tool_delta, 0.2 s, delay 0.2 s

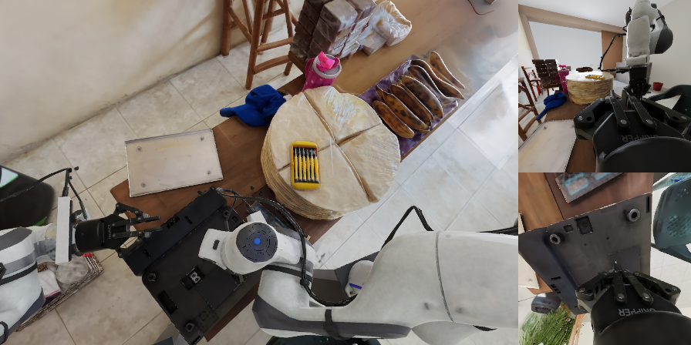R 25 774 8, -12 99 -8, 46 -2 -89, 3. L -159 657 97, 98 -1 22, 22 3 -98, 21. Camera 914, 14 93 35, 99 -15 0

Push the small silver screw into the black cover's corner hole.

R493492515502498499497 L488500501497498497501
